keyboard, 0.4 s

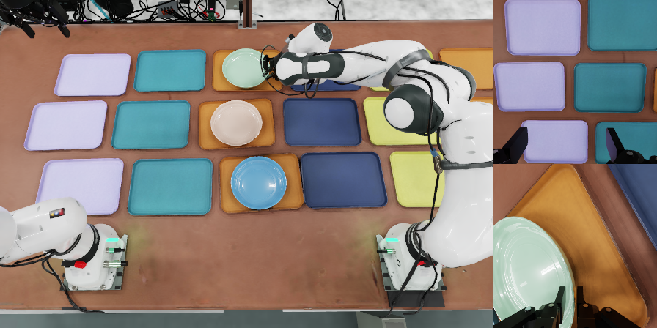R 78 1008 780, -43 87 23, 76 48 -43, 16. L -524 608 601, 0 100 0, 100 0 2, 89. Camera 1043, -1 93 36, 100 1 0

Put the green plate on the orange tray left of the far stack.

R> r1 w1
